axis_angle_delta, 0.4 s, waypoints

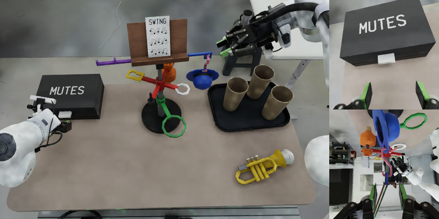R 618 -205 389, -12 86 -50, -99 -13 2, 45. L 479 410 152, 65 2 -76, -7 -99 -8, 79. Camera -1 -8 982, 54 0 -84, -2 -100 -1

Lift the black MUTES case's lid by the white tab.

right position: 0.0 0.0 0.0; rotation: 0.06 -0.73 0.68 0.1
left position: 5.7 1.7 -4.9; rotation: -0.65 -0.54 0.53 7.6; gripper: 7.8
